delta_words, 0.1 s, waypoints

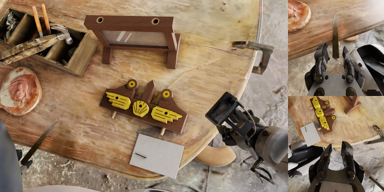R 39 705 178, -55 64 53, 69 0 72, 30. L -616 841 114, 53 50 68, 79 0 -61, 43. Camera 851, -21 92 33, 97 23 0

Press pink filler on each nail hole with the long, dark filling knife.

R right 0 tipaway 0 close 1 L right 2 down 10 away 4 tipaway 0 open 1
